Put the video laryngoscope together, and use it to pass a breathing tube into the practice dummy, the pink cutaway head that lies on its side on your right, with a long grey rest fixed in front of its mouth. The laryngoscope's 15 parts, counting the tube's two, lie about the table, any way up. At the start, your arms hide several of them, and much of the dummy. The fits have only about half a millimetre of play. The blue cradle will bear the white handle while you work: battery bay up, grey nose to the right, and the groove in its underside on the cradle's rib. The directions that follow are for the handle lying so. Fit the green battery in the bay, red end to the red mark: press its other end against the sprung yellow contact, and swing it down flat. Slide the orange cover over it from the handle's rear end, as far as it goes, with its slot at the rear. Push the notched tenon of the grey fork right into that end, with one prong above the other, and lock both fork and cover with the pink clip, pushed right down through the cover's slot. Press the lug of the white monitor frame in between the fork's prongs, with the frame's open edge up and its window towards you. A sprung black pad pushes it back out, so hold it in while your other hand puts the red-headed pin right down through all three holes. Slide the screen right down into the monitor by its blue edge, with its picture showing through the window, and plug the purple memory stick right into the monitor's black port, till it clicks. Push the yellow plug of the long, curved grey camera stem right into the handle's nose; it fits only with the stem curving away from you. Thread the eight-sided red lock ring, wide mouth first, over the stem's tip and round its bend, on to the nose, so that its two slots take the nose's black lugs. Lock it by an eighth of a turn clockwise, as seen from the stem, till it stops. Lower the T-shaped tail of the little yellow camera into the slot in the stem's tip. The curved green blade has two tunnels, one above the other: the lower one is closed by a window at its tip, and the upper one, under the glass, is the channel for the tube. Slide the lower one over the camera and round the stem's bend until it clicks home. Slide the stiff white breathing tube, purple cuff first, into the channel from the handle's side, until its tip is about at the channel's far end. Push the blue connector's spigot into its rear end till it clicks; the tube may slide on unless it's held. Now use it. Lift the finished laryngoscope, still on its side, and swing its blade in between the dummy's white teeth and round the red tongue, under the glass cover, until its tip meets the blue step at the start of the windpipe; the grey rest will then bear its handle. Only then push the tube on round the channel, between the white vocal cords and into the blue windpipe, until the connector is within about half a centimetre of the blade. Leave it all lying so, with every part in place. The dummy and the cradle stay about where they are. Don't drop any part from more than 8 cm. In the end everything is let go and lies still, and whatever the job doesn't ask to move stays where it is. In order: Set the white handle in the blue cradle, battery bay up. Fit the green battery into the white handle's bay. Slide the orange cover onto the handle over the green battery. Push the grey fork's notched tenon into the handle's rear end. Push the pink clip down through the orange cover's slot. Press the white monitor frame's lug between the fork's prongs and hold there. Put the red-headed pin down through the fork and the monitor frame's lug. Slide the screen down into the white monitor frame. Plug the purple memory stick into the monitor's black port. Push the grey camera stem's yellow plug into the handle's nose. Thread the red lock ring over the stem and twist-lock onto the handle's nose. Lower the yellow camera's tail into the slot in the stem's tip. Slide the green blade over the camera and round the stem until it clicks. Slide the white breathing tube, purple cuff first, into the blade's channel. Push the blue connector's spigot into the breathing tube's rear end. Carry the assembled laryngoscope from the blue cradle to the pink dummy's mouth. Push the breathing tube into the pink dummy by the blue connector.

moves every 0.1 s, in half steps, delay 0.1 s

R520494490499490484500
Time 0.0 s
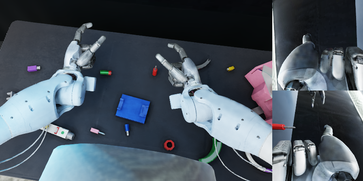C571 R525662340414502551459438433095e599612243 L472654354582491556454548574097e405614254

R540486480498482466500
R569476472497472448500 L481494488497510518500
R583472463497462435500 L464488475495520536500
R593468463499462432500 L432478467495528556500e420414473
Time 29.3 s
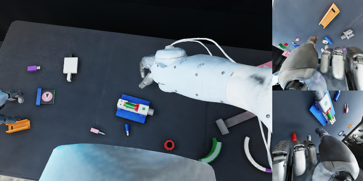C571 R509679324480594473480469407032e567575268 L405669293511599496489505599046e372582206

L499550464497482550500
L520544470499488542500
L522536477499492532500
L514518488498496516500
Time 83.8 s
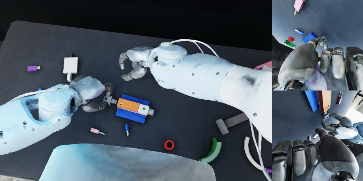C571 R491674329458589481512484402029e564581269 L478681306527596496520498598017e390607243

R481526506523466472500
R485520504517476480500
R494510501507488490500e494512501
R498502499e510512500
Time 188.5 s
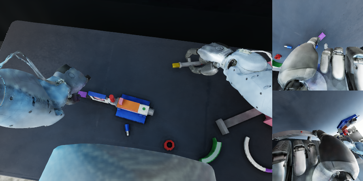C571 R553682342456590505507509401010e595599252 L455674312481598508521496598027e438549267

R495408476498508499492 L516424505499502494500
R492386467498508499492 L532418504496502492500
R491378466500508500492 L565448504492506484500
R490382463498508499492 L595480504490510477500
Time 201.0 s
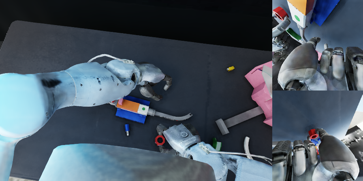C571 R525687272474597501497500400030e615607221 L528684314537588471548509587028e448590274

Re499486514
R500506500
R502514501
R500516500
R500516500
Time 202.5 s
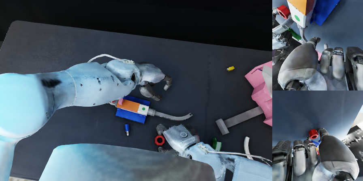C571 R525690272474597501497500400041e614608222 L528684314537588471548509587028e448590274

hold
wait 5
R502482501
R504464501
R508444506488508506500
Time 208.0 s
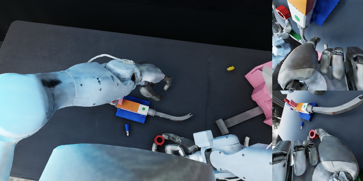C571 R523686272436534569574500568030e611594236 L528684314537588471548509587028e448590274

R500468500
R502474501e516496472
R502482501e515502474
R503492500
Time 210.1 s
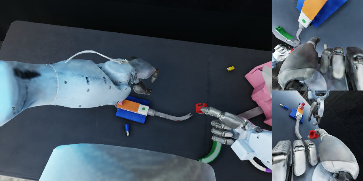C571 R556666292406511533487401495030e621584212 L517677318523596488527506596028e441576275

R538506529557452461490 Le486510499
R535508526556450459490
R529512522554450458490
R522514517554448458490
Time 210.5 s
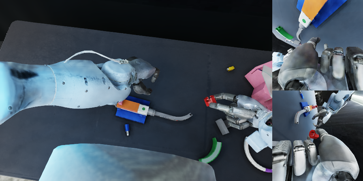C571 R564667299405532507470422446030e620583218 L517677318524596488527506596028e440577275

R516518515553446460490
R510520513551446459490
R504524508551446459490
R499526504550444460490
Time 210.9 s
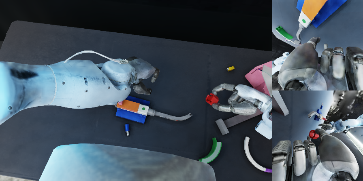C571 R568671302421561490480460411030e617582227 L517677318523596488527506596028e440577275

R488532496546440459490
R479538492544438461490e483506532 Le490508500
R468544486535444466490e480512533 Le490508500
R458550479527448470490
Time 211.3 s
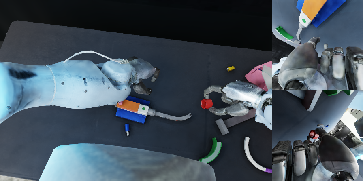C571 R565678301449585486517494402030e613582234 L517677318523596488527505596028e439578275

R463538482518460479490
R474528485512472487490
R488516493506486492490
R495504496
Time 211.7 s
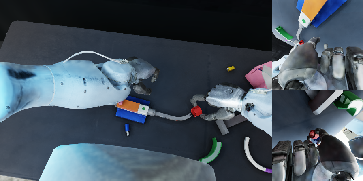C571 R558685298465593487541502409030e609583241 L517677318523596488527506596028e439578275

R500500500
hold
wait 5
R492502494
R483502490
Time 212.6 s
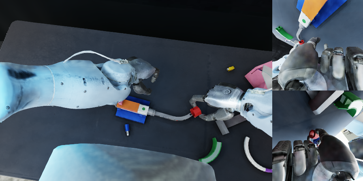C571 R558685298466593486542502409030e608582241 L517677318523596488527506596028e439578275

R480500490
R482500491
R482500491
R482498491
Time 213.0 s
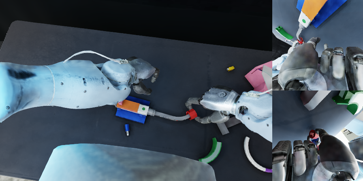C571 R554686295466593486542502409030e608582241 L517677318523596488527506596028e439578275

R483498492500508500490
R484500491500516500490
R492500494500512500490
hold
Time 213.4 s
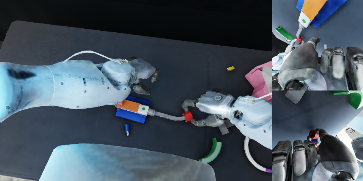C571 R550686294465593488536502407030e609582240 L517677318523596488527506596028e439578275

hold
hold
R495500496500508500490
R489500494500518500490
R483498492500528500490
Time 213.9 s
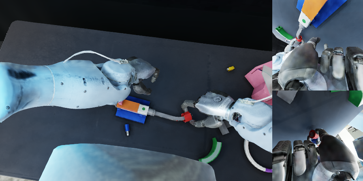C571 R549686293465593490531502405030e610581239 L517677318523596488527506596028e439578275

R480498490499534502490
R477498490499536502490
R476500492500536500490
R475500494500534500490
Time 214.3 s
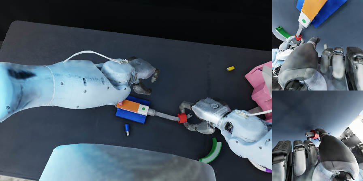C571 R545685291463593499506501400030e611582237 L517677318523596488527506596028e439578275

R475500494499534502490
R472498497499534502490
R472498497500530500490
R473500500500522500490
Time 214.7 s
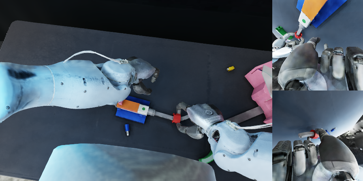C571 R540685290464593508481501402030e610584239 L517677318523596488527506596028e439578275

R473500502499516502490
R474498505499508502490
R474500505
R474500505e474496531
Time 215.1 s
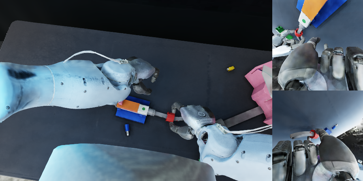C571 R535685291464593511471500404030e606586244 L517677318523596488527506596028e439578275

R474500508e459480544
R474498508
R474498508
R474498508e449476544
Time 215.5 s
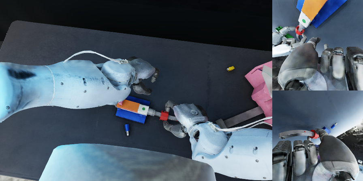C571 R529685292464593511471500404030e600583251 L517677318523596488527506596028e439578275

R474498508e443472545
R484498505
R494500501
hold
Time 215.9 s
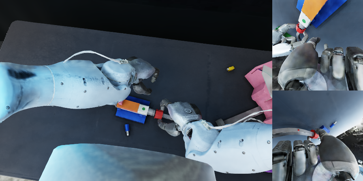C571 R526685293464593511471500404030e592580257 L517677318523596488527506596028e439578275

hold
R500498500501502498490
hold
R497498500498500496490
R498498503496500495490
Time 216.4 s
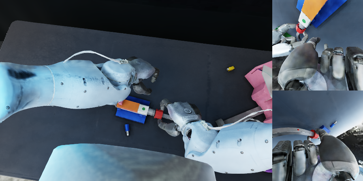C571 R525685293466593511470500405030e591579258 L517677318523596488527506596028e439578275

R497498500
R500500500
hold
hold
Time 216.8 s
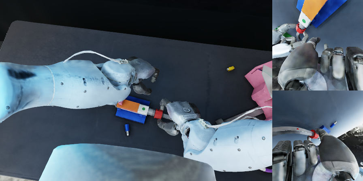C571 R525685293467594510470500405030e589577259 L517677318523596488527506596028e439578275

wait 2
R494500501
R489500502
R486498505
R486498505
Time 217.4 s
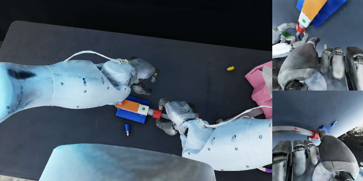C571 R524685294467594510470500404030e587577260 L517677318523596488527506596028e439578275

R493500502
hold
hold
hold
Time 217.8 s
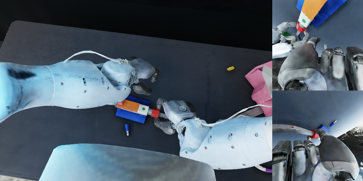C571 R523684294467594510470500404030e586577261 L517677318523596488527506596028e439578275

R494500501
R490500503
R490500503
R490500503
R489500502
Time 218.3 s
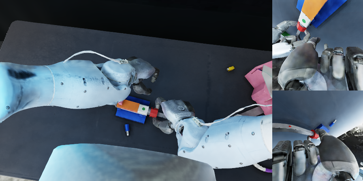C571 R521684295467594510470500404030e584576262 L517677318523596488527506596028e439578275

R489500502
R494500501
Re489494504
Re489494504
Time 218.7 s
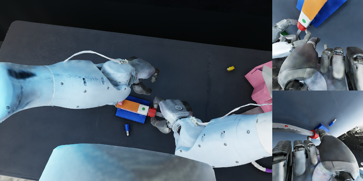C571 R520684295467594510470500405030e582576263 L517677318523596488527506596028e439578275

hold
hold
hold
R498500499489500504490
R499500502480500507490
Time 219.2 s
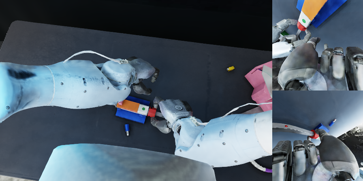C571 R520684295467594509470498405030e581575263 L517677318523596488527506596028e439578275

R499498502467500510490
R500498500459500511490e522490487
R500498500458500513490e512490491
R500500500458500513490
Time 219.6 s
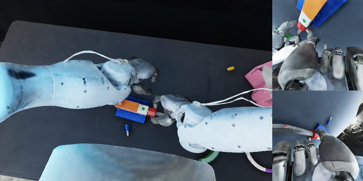C571 R519685295460590485471472409030e587575260 L517677318523596488527506596028e439578275

R500500500456500512490
R502500501456500512490
R500500500462500511490
R500500500466500509490
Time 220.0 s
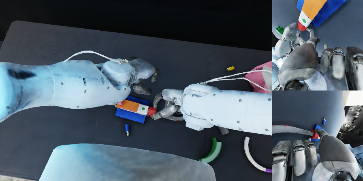C571 R520685295452577458475442422030e588576259 L517677318523596488527506596028e439578275

R500500500471500508490
R500500500477500508490
R498500499486500505490
R498502499
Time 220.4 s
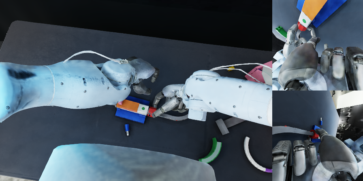C571 R520685295448565445478427435030e586580261 L517677318523596488527506596028e439578275

hold
hold
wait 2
R500500497498500499516
R500500497498500499516
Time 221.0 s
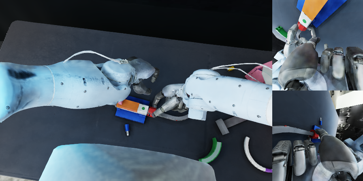C571 R519685295447564444479426436030e586580261 L517677318523596488527506596028e439578275

R501500498500500500515
hold
hold
hold
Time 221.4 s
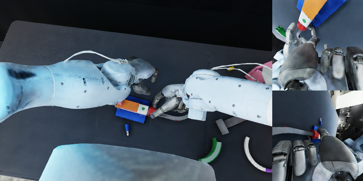C571 R519685295447564444479426436041e586580261 L517677318523596488527506596028e439578275

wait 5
R508490509
R518480519
R538472533504494498500
R551470541509490494500
R576484552521482488500
